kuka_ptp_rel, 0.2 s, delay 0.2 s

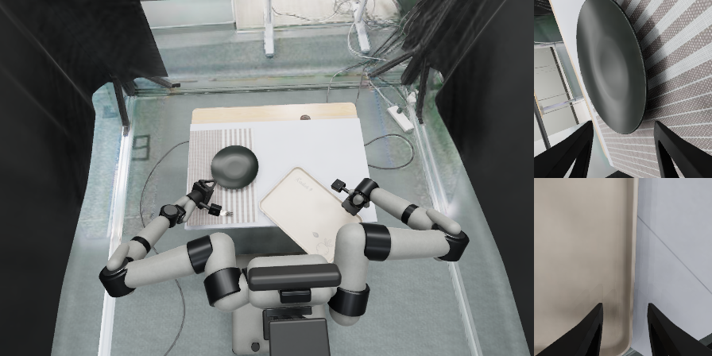R joints -31 79 -57 -123 46 60 -9, 287 -306 38, 1 0 -100, 68 -74 1, 35. L joints 10 92 -18 -123 -38 -13 5, 401 246 77, 63 -54 -56, -42 38 -83, 49. Camera -37 54 1235, 37 -2 -93, -7 -100 0

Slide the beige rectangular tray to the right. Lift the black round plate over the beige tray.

R: PTP_REL {A1 0.79, A2 -0.48, A3 -0.11, A4 0.65, A5 -0.55, A6 -0.62, A7 0.30}
R: GRIP(36.0)
L: PTP_REL {A1 -0.74, A2 -7.65, A3 0.40, A4 3.38, A5 -3.92, A6 -2.02, A7 -3.67}
L: GRIP(49.7)
